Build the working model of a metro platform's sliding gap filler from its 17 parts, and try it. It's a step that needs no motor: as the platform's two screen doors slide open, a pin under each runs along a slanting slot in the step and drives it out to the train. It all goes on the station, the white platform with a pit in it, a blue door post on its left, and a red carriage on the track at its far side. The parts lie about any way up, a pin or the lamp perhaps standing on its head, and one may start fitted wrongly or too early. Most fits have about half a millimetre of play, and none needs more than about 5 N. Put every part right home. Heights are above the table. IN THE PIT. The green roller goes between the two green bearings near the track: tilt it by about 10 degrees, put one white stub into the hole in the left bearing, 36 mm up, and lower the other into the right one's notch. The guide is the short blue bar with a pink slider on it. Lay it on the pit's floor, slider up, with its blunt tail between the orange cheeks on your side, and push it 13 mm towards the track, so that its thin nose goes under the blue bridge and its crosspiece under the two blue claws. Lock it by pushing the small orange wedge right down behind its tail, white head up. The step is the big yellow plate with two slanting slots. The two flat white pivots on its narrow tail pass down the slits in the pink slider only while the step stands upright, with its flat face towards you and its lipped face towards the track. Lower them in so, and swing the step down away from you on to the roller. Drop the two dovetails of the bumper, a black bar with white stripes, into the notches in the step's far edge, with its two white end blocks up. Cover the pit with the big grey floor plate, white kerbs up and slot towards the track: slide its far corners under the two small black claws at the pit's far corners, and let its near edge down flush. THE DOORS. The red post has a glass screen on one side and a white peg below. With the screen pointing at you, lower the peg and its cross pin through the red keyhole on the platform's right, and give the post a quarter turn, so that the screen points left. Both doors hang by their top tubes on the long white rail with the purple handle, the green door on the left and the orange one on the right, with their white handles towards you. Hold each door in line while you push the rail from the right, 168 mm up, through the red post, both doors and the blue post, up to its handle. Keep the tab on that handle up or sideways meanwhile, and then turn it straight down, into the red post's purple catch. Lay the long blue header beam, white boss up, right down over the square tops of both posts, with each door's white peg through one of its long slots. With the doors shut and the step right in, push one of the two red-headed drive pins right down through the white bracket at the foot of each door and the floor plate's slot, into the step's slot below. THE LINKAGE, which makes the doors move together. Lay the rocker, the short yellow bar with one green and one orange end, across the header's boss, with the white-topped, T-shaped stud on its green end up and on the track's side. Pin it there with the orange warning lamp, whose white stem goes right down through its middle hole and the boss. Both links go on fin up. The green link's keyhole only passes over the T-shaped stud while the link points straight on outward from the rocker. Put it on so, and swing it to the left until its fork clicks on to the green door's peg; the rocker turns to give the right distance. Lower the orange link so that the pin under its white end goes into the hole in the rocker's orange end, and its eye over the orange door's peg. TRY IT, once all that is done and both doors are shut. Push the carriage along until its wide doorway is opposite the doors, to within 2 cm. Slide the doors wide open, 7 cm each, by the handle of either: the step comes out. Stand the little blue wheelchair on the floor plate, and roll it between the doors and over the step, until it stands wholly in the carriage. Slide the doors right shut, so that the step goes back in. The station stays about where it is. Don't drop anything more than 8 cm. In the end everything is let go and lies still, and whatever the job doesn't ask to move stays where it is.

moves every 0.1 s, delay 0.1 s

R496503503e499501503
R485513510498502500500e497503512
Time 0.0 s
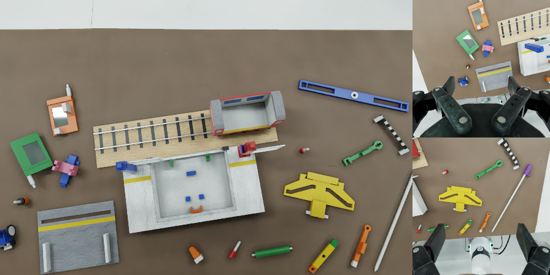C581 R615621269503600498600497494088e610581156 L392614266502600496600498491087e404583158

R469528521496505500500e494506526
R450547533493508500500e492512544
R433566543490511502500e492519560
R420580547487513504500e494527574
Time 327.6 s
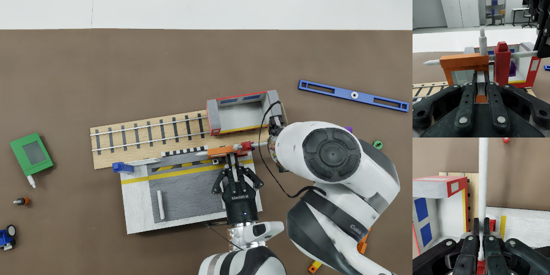C581 R545677277503598518519517403007e624591179 L522685271487525596599507512014e439597176

R487497499 L499501500499503501490
R487497499
R487497498 L499501501499501501490
R489496499
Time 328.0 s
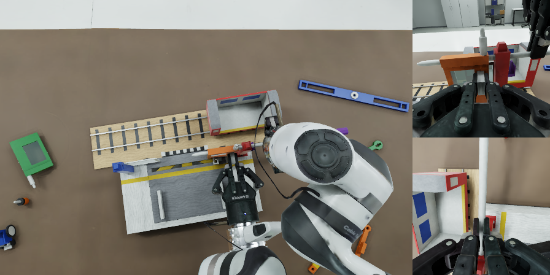C581 R543677277503598518518517403007e623591180 L522685271487525596599507511014e439597176

R492496499
R494496500
R495496500 L498501500
R495496500 L498501500
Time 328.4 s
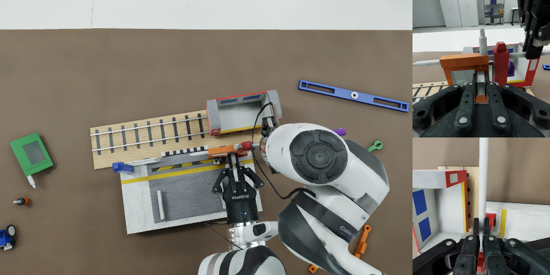C581 R542677277503598518518517403007e623591180 L522685271488525596599507511014e439597176

R495496499 L498501500
R495496499 L498501499
R496496499 L498501499
R497496500 L498501499
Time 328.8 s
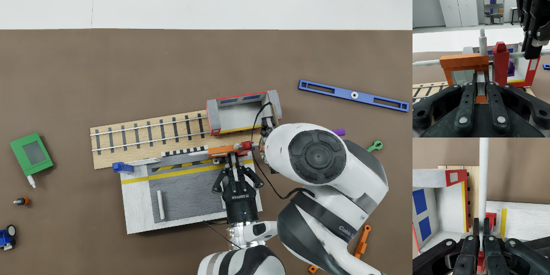C581 R541677277503598518518517403007e622591180 L522685271488525596599507511014e439597176

R498496500
R498496500
R498496500
R499496500
R499496500
R499496500
R499496500
R499496500
R499496500
R499497500
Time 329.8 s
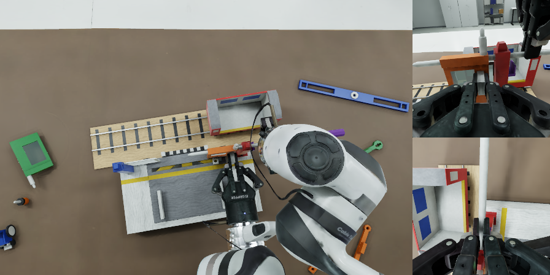C581 R541677276503598519518518403007e622591180 L522685271488525596599507511014e438597176

R499497500
R499497501
R499497501
R499497501
R499497501
R499497501
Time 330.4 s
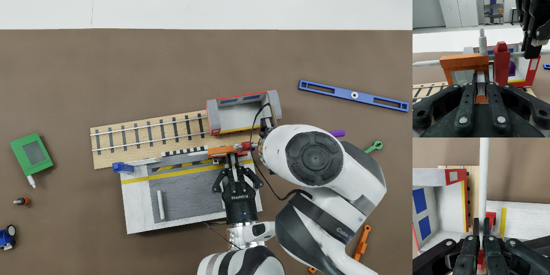C581 R541677276504598518518518403007e622591180 L522685271488525596599508510014e438597176

R499497501
R499499501 L499500500
R499500500
R499500500500500500514
R499500500500500500513
R499500500500500500513
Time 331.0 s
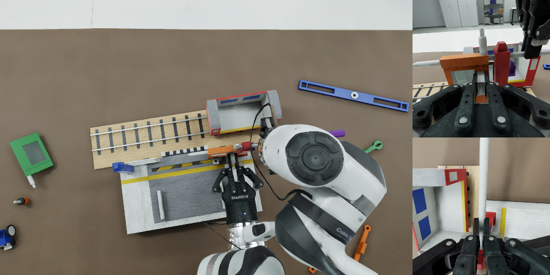C581 R540676276502598519518518403012e621591180 L522685271488525596599508510014e438597176

R508506498
R519517497497501496500
R522521497496501496500
R519519497497501497500
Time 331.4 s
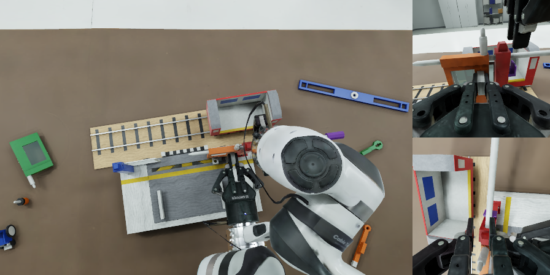C581 R537673277502598521518520404021e620590179 L522685271488525596599509510013e438597176

R512514498
R505507499
hold
R498499501
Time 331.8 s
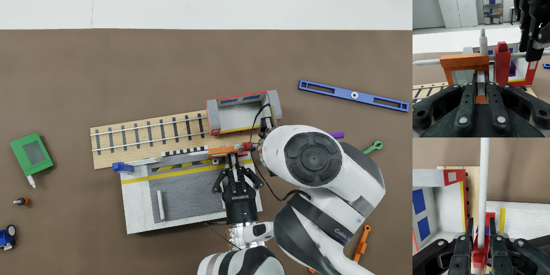C581 R541677276504598518517517403021e620590179 L522685271488525596599508510013e438597176

R498499502
R498499502
R498499502
R498499501
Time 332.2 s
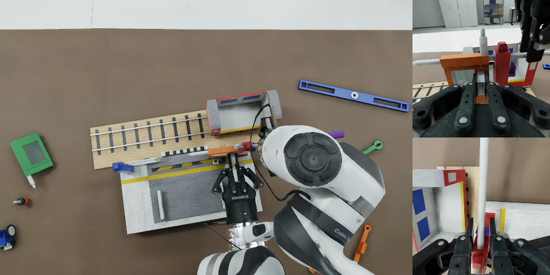C581 R541677276505598518518517403021e620590179 L522685271488525596599508510013e438597176

R497499501
R498499500
hold
hold
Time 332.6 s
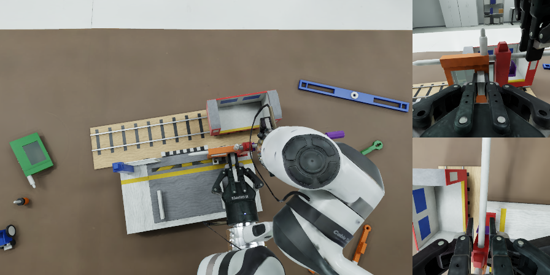C581 R541677276505598519519518403021e620590179 L522685271488525596599507510013e438597176

hold
hold
hold
hold
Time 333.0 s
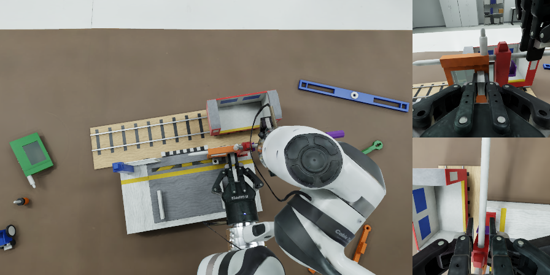C581 R541677276504598519519518403021e621591179 L522685271488525596599507511013e438597176

hold
hold
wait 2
R500490499
R499480497
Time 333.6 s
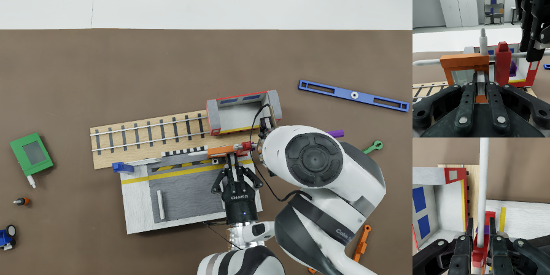C581 R541677276503598519519518403021e622591179 L521685271488525596599507511013e438597176

R502466496499501501500
R506456494498501502500
R520465496493503509500
R531479498488504515500
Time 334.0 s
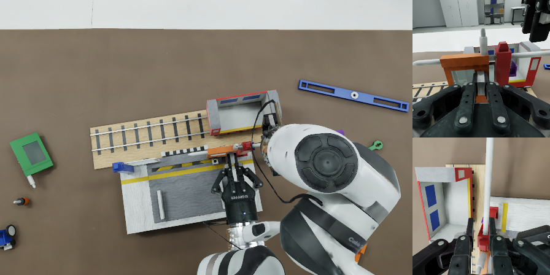C581 R541668277502598521517520403021e624590178 L521685271488525596599507511013e438597176

R545495502482504523514
R552505505478504530514
R552509505475504534513
R550509504474504537500
